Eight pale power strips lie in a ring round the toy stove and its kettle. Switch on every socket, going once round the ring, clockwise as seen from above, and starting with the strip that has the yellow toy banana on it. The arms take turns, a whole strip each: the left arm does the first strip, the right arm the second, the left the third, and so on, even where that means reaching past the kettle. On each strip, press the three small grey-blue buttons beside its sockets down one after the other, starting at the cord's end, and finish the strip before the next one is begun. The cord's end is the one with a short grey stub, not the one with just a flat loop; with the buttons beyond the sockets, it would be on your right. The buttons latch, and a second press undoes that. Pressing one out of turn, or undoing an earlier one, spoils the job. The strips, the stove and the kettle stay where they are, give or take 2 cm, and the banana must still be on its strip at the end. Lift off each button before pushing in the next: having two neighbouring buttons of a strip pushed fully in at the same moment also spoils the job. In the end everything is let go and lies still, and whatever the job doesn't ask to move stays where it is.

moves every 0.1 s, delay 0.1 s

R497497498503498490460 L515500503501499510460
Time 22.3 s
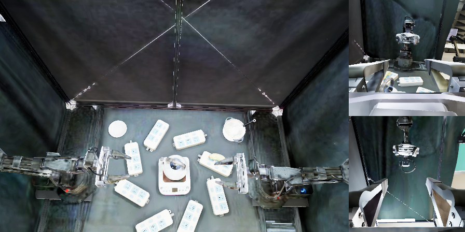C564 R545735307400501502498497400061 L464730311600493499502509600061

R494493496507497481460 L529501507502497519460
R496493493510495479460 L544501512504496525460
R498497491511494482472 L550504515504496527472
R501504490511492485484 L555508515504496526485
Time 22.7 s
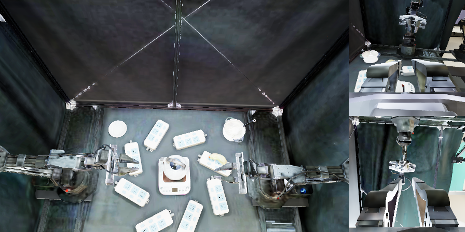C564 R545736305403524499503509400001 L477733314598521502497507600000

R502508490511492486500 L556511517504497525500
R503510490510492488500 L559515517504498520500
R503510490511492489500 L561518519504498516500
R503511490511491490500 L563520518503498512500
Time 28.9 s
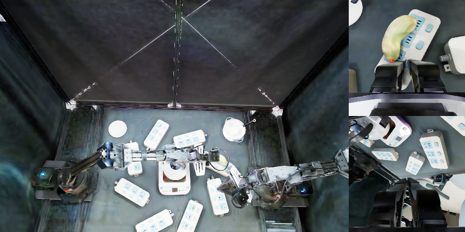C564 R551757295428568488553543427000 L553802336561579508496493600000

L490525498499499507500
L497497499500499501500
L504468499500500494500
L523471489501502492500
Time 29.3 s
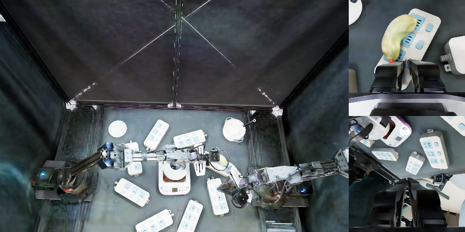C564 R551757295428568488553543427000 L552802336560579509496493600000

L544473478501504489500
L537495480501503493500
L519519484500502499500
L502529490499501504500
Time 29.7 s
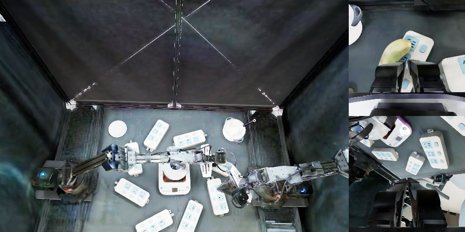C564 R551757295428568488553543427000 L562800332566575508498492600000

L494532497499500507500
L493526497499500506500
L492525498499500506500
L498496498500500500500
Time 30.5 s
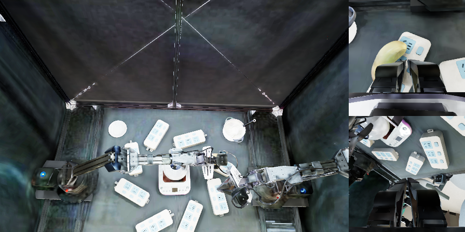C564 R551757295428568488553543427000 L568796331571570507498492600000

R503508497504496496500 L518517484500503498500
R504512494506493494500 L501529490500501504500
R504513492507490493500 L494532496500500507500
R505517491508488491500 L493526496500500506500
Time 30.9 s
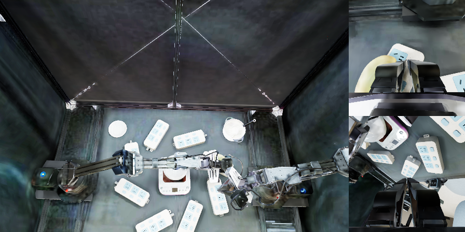C564 R553760293433573487561544433000 L572802328571570506500491600000

R505518491509488489500 L491526496499500506500
R506520490509487488500 L498496496499500500500
R506521491509486488500 L505463496500500494500
R506522495509488488500 L489442499499499492500
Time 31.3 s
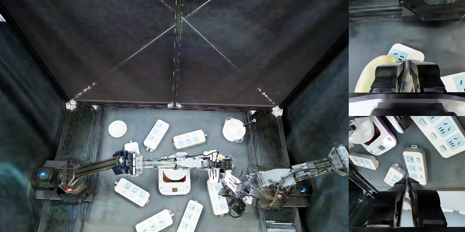C564 R555768291446583487576541449000 L572801328571570506500491600000

R507524498508490487500 L473420503498497489500
R505525505506495487500 L457419501497496491500
R504525511505498487500 L446434501497497496500
R501525520504504486500 L440454495499499502500
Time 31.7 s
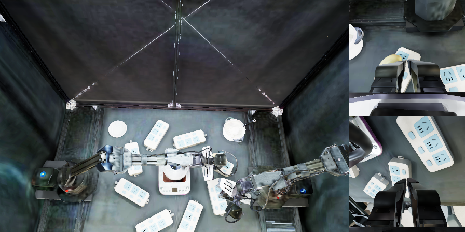C564 R556777291461592490586532459000 L559781328575566507497493600000

R498524526503509485500 L440462487499501505500
R495524528502511486500 L445470480499503507500
R493524528501511487500 L449476473500504508500
R496516518501507491500 L460486466500506507500
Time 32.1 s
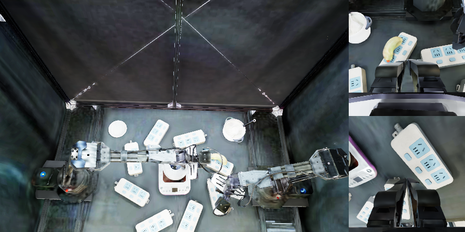C564 R555786300477597497585519450000 L540773324569572505498494600000

R498506509500503496500 L469492460500508506500
L477499460500508506500
L482501461501508505500
L485504461501509504500
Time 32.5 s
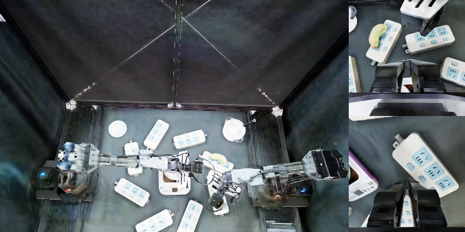C564 R554788302480598498584516448000 L531773312563577500507494600000

L488505462500508504500
L490505465501508504500
L491508466501508504500
R500510501500500496500 L492508469501507503500
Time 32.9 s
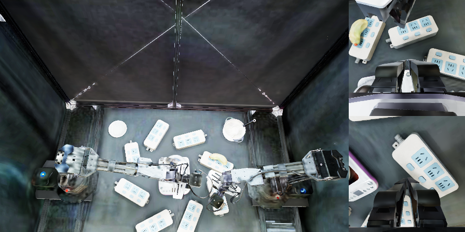C564 R554788302481598498584515448000 L528775301560580495516494599000

R500521500500500492500 L492509472501506503500
R500524500501500491500 L493510476501505503500
R499521500501500492500 L494509480501504503500
R499512500500500496500 L496508487500503503500
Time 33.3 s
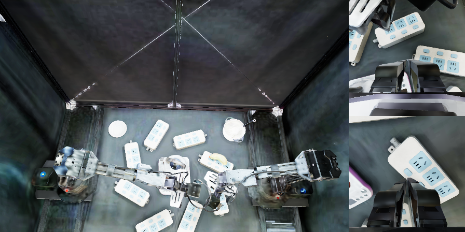C564 R554794302490599498585508448000 L526777293558581492522494597000

R500506499 L497507493500502503500
R500502500 L499505495
L500503495
L500503496
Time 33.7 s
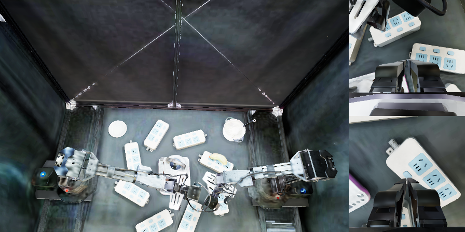C564 R554795302491600498585507448000 L525778292556582491523494597000

L501502495
L501501496
L501499497
L501498498
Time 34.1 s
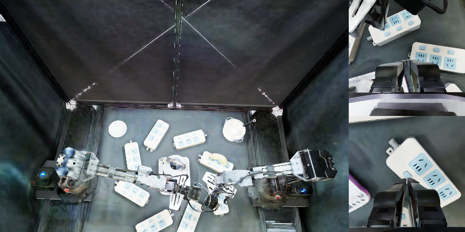C564 R554796302491600498585507448000 L525779292555583491523494597000

L501499498
hold
hold
hold
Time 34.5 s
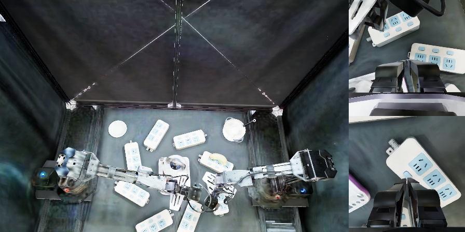C564 R554796302491600498585507448000 L526778291556583491524494597000

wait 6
R498511499501499495500
R498523498501499490500
R500522499501499490500
R504517498501500493500
R509513498500500494500
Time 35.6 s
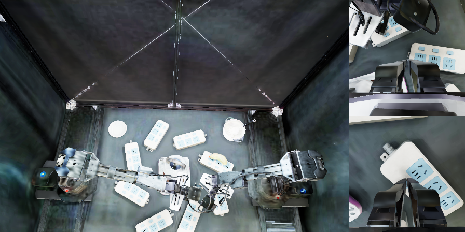C564 R555803302502600499585498448000 L526778291556583491524494597000

R513514498500500493500
R503496498500499501500
R492478498500499509500
R497480476500490508500
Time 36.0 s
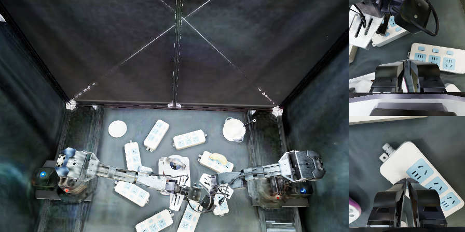C564 R555801302500600499585500448000 L526778291556583491524494597000

R503487453500480506500
R506503461501483499500 L500501493500501500500
R504512482501493496500 L501503487500503501500
R506516501501501493500 L501507476501505502500
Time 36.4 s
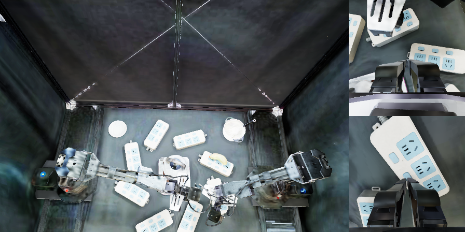C564 R556799291497600499593502463000 L526779290555583491524494597000

R507515503501502494500 L502509470501506503500
R511513503501501494500 L502510465501507504500
R515515504501501493500 L502511463501508504500
R504497502500501501500 L502511461502508504500
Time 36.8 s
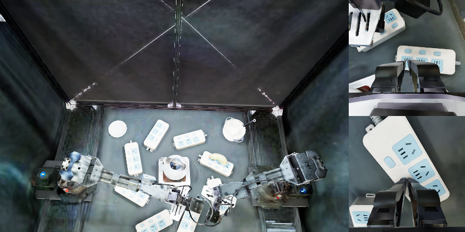C564 R557803292501600499593499462000 L527782278551585487533495594000

R493479501499501508500 L502510461502508504500
R499480478499490507500 L503509464502507504500
R505486456499481505500 L504509467502506504500
R505501461500484500500 L503508474501505504500
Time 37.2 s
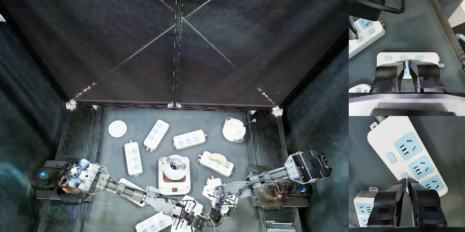C564 R557799289497600499594502467000 L528785266546588485541495591000

R501510482501493497500 L502506478501504503500
R500514500502500495500 L502503489
R504514503502501494500 L502500495
R509513503502501494500
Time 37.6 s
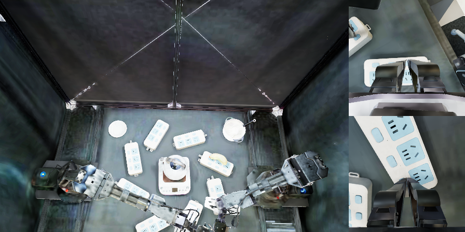C564 R559802282501600500597499477000 L529788259542589483545495589000

R515516505502501493500 L501499501
R504497501500500501500 L501498501
R492478498498500509500 L500498501
R494461499494502518500 L501498502
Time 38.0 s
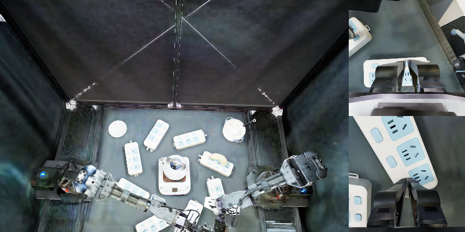C564 R559801282500600499597500477000 L529788259542589483545495589000

R496447501491505526500
R504455505490508526500 L500511501501500502500
R509467508490509523500 L500523501502500503500
R510481509492509518500 L500527501502500504500
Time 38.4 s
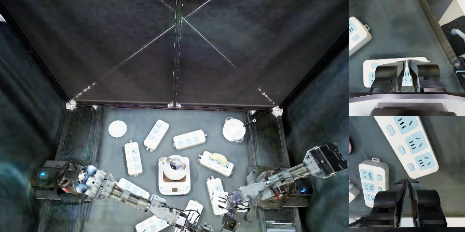C564 R560786283471595489592524468000 L529791259541590484545495589000

R509487508493509514500 L499523500501500503500
R506493504495505508500 L500513500
R503498502498503504500 L501506500
L500503500
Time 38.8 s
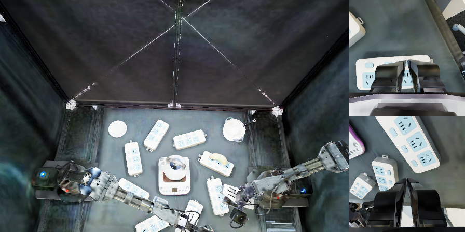C564 R562783285459590485586533460000 L529796259539591485545495589000

L500502501
L500502501
L500502500
hold
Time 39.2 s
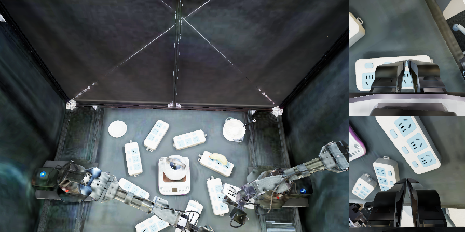C564 R562783285458590486585533459000 L529796259539591485545495589000

hold
hold
hold
hold
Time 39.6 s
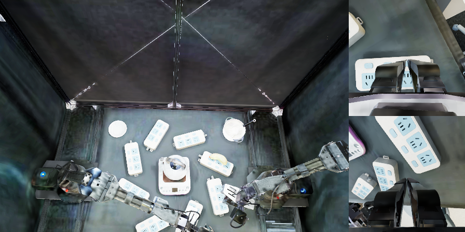C564 R562783285458590486585533459000 L529796259539591485545495589000

L500510501501499502500
L500521501502499504500
L494529503503500507500
L489530505503500508500
L488525505503500507500
